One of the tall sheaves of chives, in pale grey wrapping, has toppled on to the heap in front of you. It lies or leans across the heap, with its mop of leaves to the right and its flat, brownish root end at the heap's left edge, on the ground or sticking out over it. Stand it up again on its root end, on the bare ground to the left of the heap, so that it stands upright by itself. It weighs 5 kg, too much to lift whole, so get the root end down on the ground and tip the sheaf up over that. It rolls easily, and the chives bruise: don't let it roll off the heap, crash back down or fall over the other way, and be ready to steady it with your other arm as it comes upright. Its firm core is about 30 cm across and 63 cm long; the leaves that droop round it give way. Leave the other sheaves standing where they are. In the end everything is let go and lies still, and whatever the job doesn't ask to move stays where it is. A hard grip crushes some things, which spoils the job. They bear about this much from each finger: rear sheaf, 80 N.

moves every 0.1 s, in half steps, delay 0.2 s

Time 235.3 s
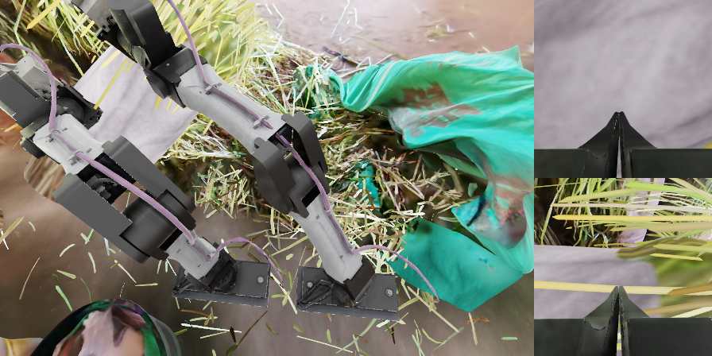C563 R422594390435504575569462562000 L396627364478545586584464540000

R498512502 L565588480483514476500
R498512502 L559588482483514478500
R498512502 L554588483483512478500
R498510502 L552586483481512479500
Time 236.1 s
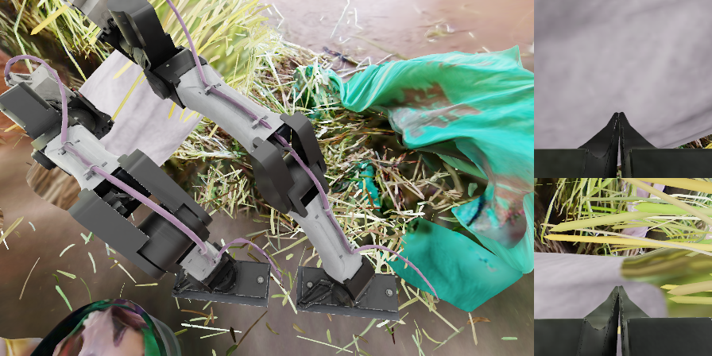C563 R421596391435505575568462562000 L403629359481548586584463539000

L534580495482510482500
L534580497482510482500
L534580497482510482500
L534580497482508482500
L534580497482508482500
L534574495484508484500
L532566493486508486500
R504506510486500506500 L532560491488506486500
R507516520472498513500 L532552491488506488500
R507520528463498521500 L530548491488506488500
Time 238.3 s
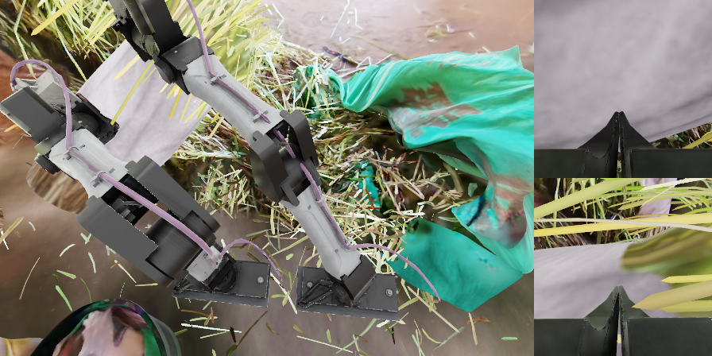C563 R423603397434515573572484568000 L408633354485554582582460542000

R502568502486500490500 L458374513518504518500
R502568502486500492500 L443362535521506523500
R502562502488500492500 L453388547518504514500
R502562502486500492500 L462408557516504508500
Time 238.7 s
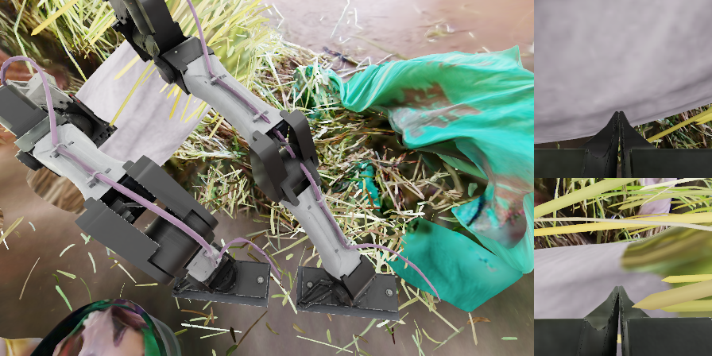C563 R423603397434515573572484568000 L404624354486554583581459541000

R502560502486500492500 L468410563516502506500
R500560502488500492500 L476412571516500504500
R502560502488500492500 L480416575516500504500
R502560502486500492500 L478422575516498504500
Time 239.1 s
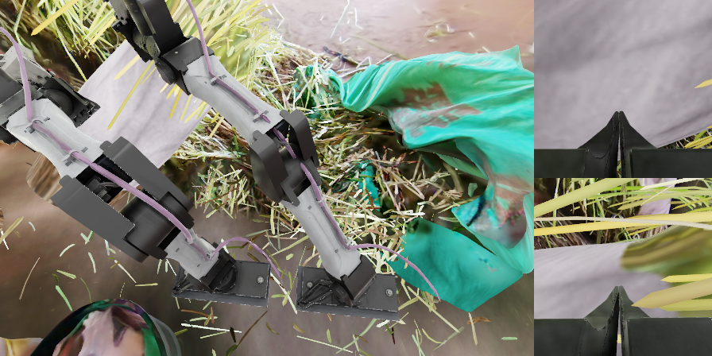C563 R423603397434515573572485568000 L398619365487552585582457538000

R502560502486500492500 L480434575516496504500
R500560500488500492500 L480442577514496504500
R500560502488500492500 L480446577514496506500
R502562502486500492500 L478452579516496506500
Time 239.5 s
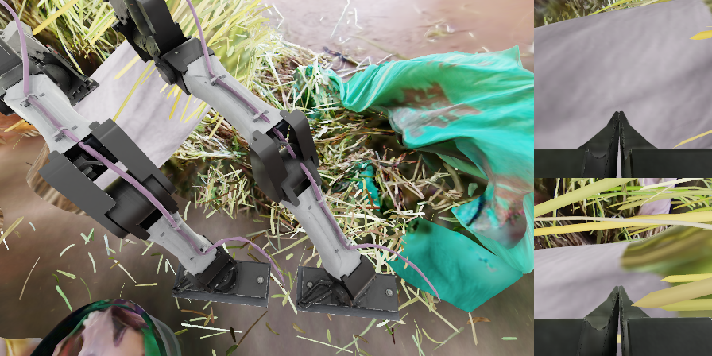C563 R423603397434515573572485568000 L396617378490550586581454537000

R500560500486500492500 L478456575516494508500
R502560502486500492500 L486468576512496504500
R502560502488502492500 L494474558510498504500
R500560502488502492500 L503488536506500500500
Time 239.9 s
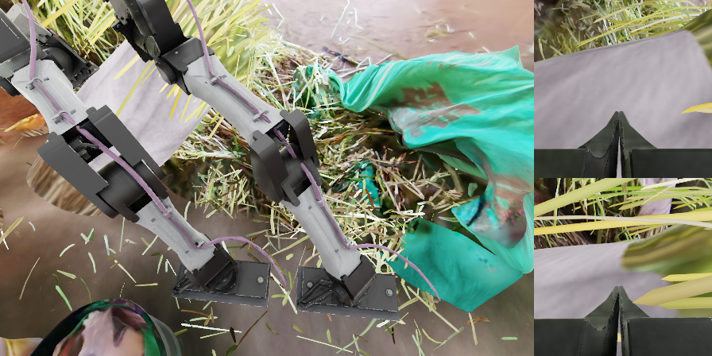C563 R423604397433515573571485568000 L393616391487547588581454537000

R500560502488502492500 L510496516504502500500
R500560502488500492500 L514502512504504498500
R500560502488500492500 L514502508502506498500
R500560502488500492500 L516510504500506496500
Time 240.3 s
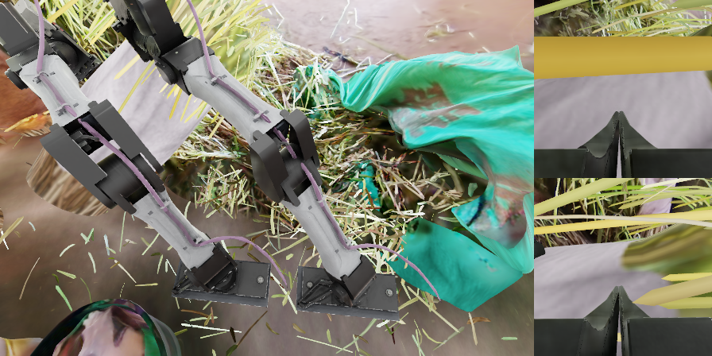C563 R423604397434515573572485568000 L392618395486545588581454537000

R500560502488500492500 L518514504500506496500
R500560502488500492500 L520518505500508496500
R500560502488502492500 L522524503498508494500
R500560502488502492500 L524528501496508492500
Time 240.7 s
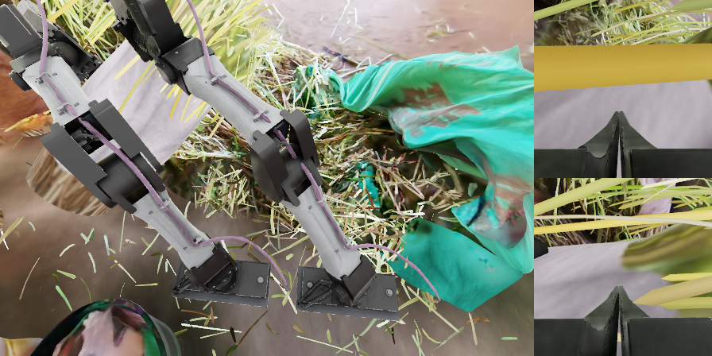C563 R423604397434515573572485568000 L392618396486544589581453536000

R500560502488500492500 L526532501494508492500
R500560502488500492500 L528532501494508492500
R500562502488500492500 L528532499494510492500
R500560502488502492500 L528532499494508492500
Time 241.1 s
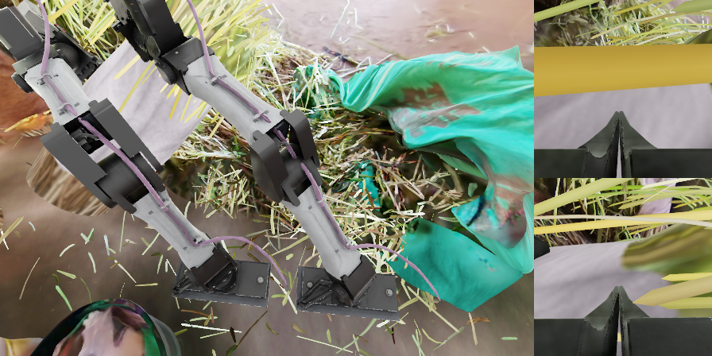C563 R423604397434515573572485568000 L392618396486543589581453536000

R500562502486502490500 L528530499494508492500
R500562502486500492500 L526530499492508492500
R500558502488500492500 L526530499492510492500
R500558502488500492500 L526528499492510492500
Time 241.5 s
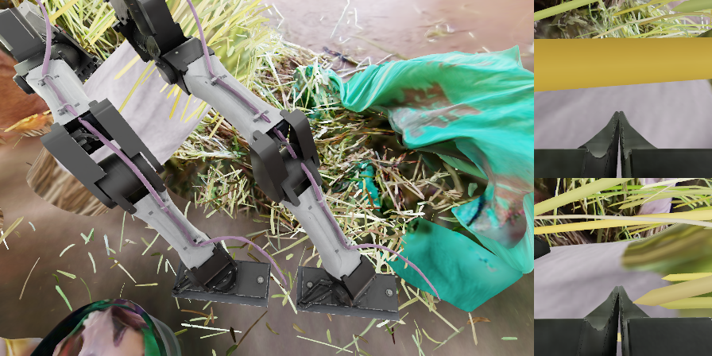C563 R423604397434515573572485568000 L392619396485542589581453535000

R500560502488502492500 L526528501492510492500
R500558502488502492500 L526528501494510492500
R500560502488502492500 L526526501494510492500
R500560502488500492500 L526528501492510492500
R500560502488500492500 L526528499492510492500
R500560502488500492500 L526528501494510492500
R500560502488502492500 L526526501494510492500
R500560502488502492500 L526528501492510492500
R512534492488502492500 L532532499492510490500
R523508481488500492500 L536534499492512488500
R527494475488500492500 L538536499492512488500
R535472471490502494500 L542540499490514486500
R539444471496504498500 L546544497490514484500
R541430471 L548546497490516484500
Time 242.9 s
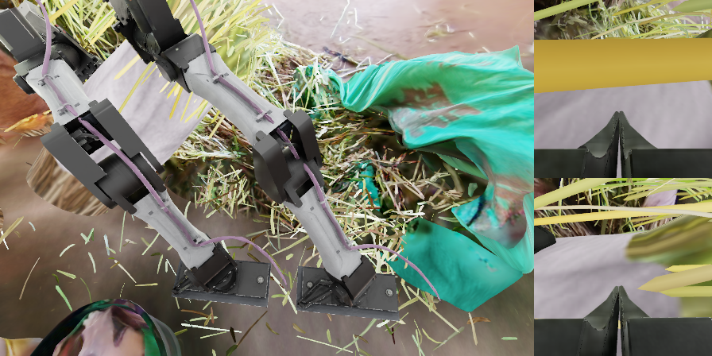C563 R424604394433522571570486570000 L392619396486542589581453535000

R557420465504504504500 L554550497490516482500
R573414458508506506500 L558552498489518480500
R575410460510506508500 L560554496489518480500
R579396460514504512500 L564558496487520478500
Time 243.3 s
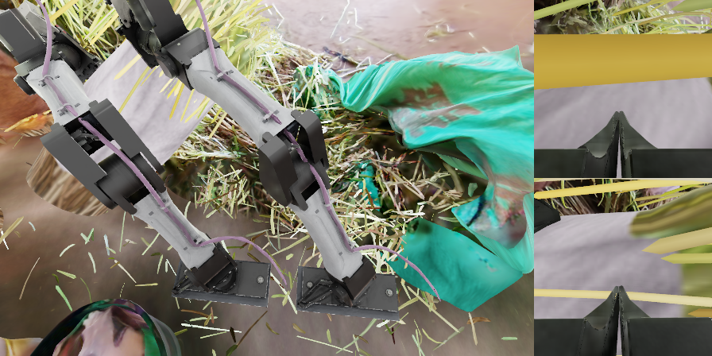C563 R430606388435531569569487572000 L392619396485542590581453535000

R581392454516502514500 L568562496487520476500
R569400456516502512500 L570562496487522474500
R571402454516500512514 L574562488485520476500
R575412450516498512506 L577562482485520476500
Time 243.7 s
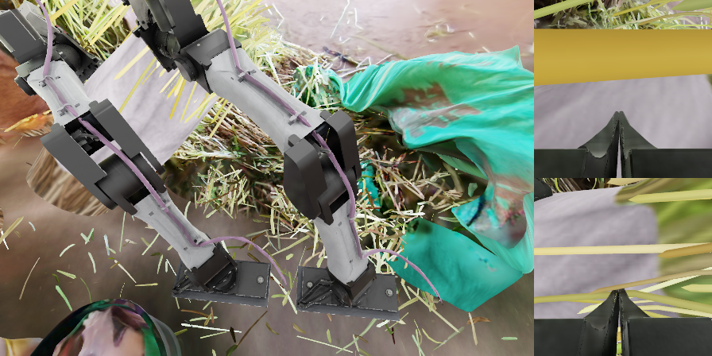C563 R441602383436531571571487569000 L392619396485542590581453535000

R569422458514498510500 L579558480485520478500
R573422458516496512500 L583558470485520478500
R575430454518494512505 L589558460483520478500
R567438458516494510505 L591558458481522475500
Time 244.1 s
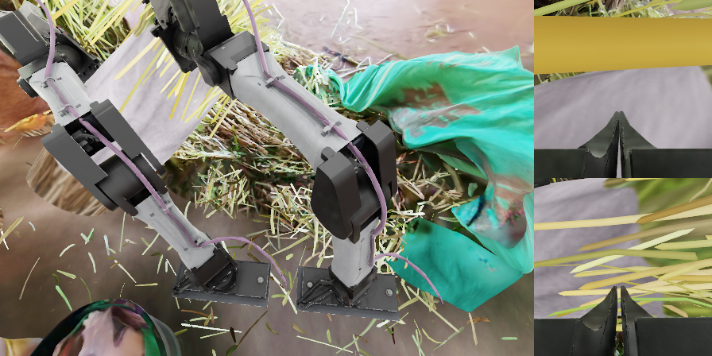C563 R451598378436529571571488569003 L392619396483540590582454536000

R571440460518492508507 L595558450479522473500
R575446458518490508506 L599560449479524473500
R567450462518492508500 L601562451481526473500
R567450462520490511507 L605566445481526473500
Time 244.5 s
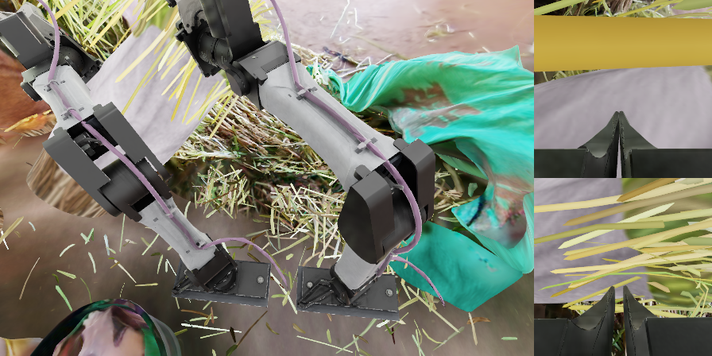C563 R463599373435528570570489570010 L393617392479540589582457539000

R569458458520488511506 L612570441479528471500
R563462462518488506500 L614572443479528469500
R563464464518488506507 L618576443477530467500
R537458469520488507507 L613580457479532465500
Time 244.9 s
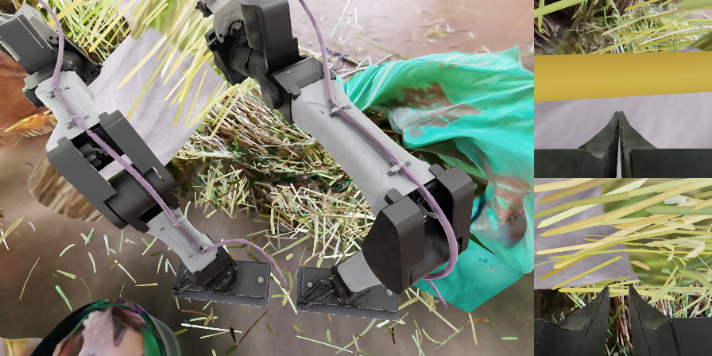C563 R475600370433525570570490571017 L395615386473539588582461542000

R549468467518488506500 L619582455479532465500
R531462473518488506500 L617586465479534463500
R521458477518492504500 L613588471479534463500
R513454478518492504500 L613590477479536461500
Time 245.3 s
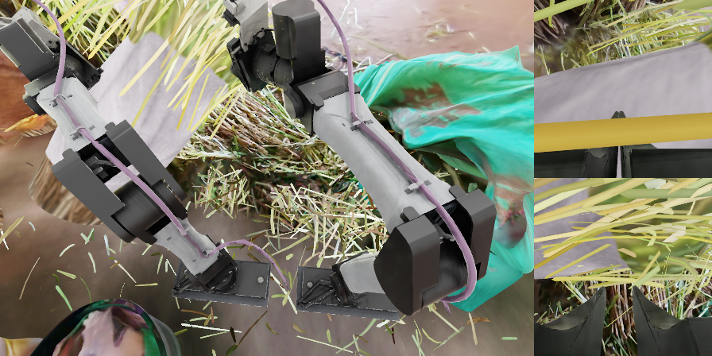C563 R483602367430523568568490573023 L397614381470539587582464544000

R513454480518494504508 L611592479479536461500
R512454482518496504508 L611592479479536461500
R533464479520494505505 L617592467477534461500
R533466481518494504500 L617592469477534461500
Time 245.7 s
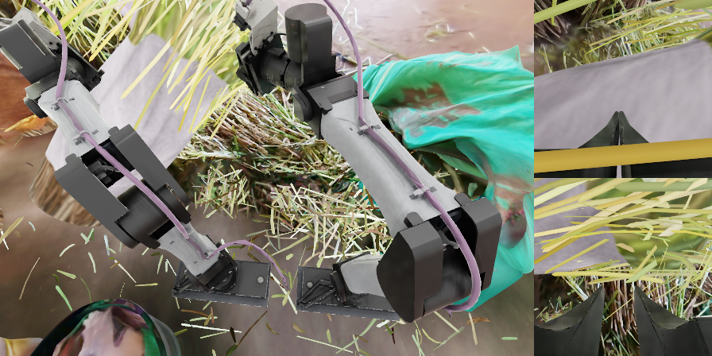C563 R484603367428522566566490575031 L397613381470539587582464544000

R524462483516494504500 L615592473477534461500
R504454482518494502500 L609596481477534461500
R529466479520492505500 L613596469477534461500
R531468481518494504500 L613596469477532461500
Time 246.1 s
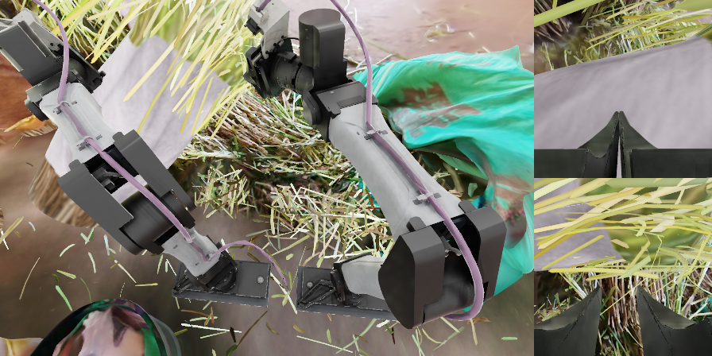C563 R487604366427521565565491575031 L399613379470539587583465544000

R522464483516496502500 L613598473477534461500
R502456482518494502500 L605600481477534461500
R502456484518496502500 L602602485477534459500
R502456484516496502500 L602602485477534459500
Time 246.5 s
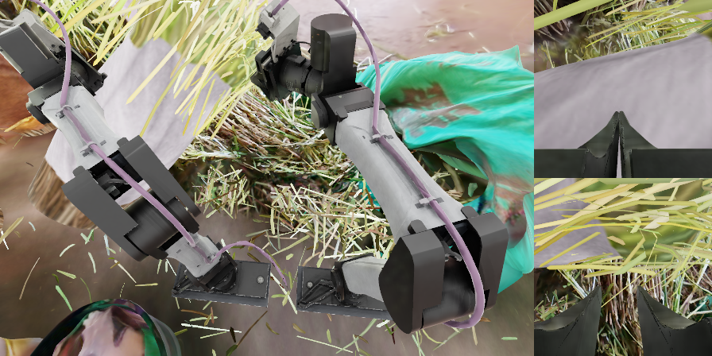C563 R491605366427520565564491576031 L400612377469538587583466544000

R504456486516498500500 L602602485477534459500
R504460488514498500500 L602602485477534459500
R502474496510500500500 L602602485477534459500
R502486500 L602602485477534459500
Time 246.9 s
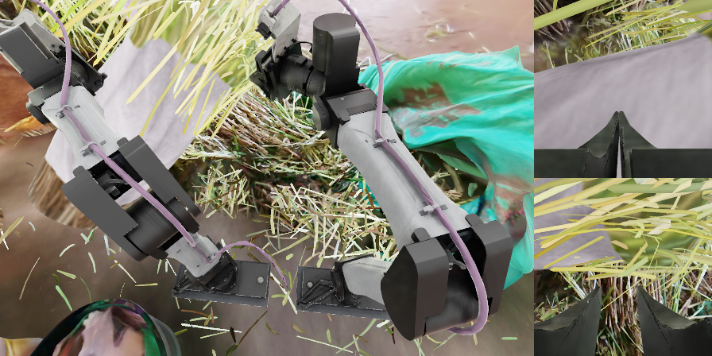C563 R491601363425516565563487576031 L400612377469538587583466544000

R502496502 L602602485477534459500
L602602485477534459500
L602602485477534459500
L602602485477534459500
R500500500 L500500500500500500500
hold
L508512498496502496500
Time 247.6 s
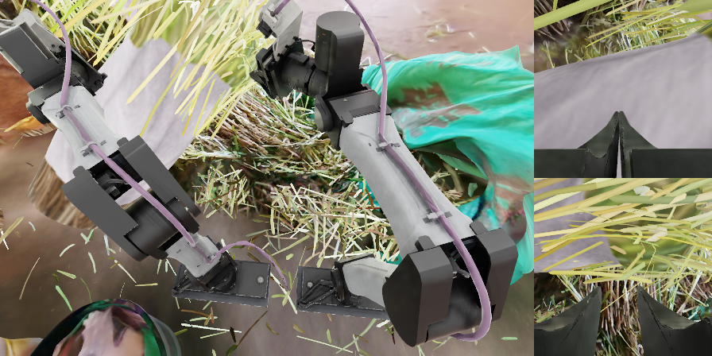C563 R491600363425515565563486576031 L400612377469538587583466544000

L518512494494506492500
L526510495494510490500
L512484500504508498500
L508466498508506502500
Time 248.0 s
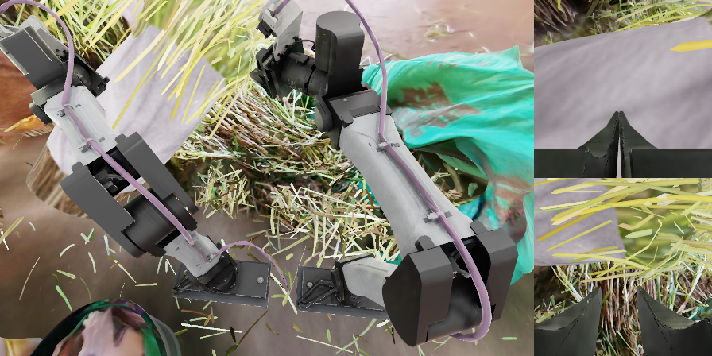C563 R491600363425515565563485576031 L400618377469544584581466548000

L506464498508504504500
L504464496508504504500
L504466496508504504500
L504466496508502504500
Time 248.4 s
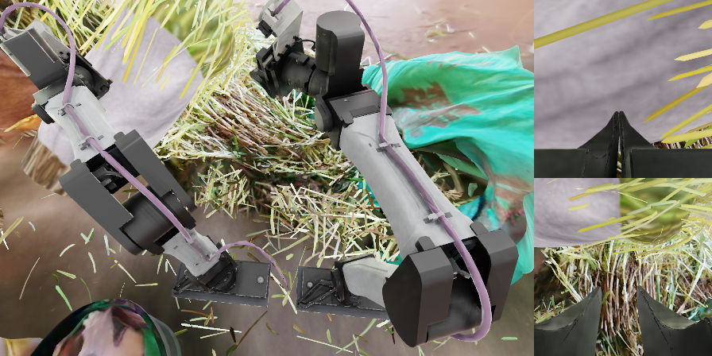C563 R491600363425514565563485576031 L400618377471544585581465547000

L502466496506502504500
L500468496506500504500
L500468496506500506500
L498470498506500506500
